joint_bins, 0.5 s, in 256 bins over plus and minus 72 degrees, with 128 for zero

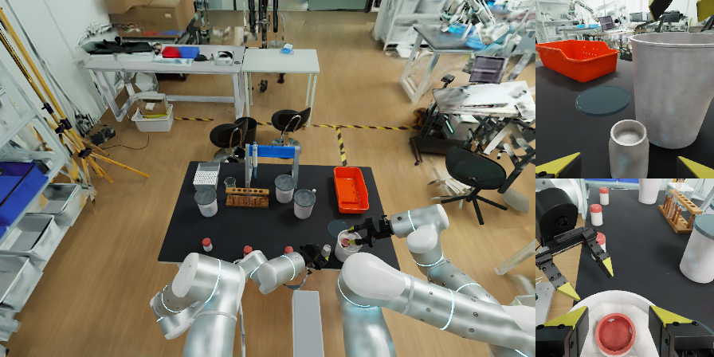R joints -93 111 -33 115 -42 27 -19, 550 -304 165, 8 79 -61, 100 -9 0, 50. L joints 31 89 48 115 163 59 -93, 516 -181 63, 54 -68 -50, -79 -62 -2, 68. Camera -98 51 1269, 67 2 -75, 4 -100 0

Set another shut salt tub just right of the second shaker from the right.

128 128 128 128 128 128 128 151 127 130 128 128 128 128 130 206
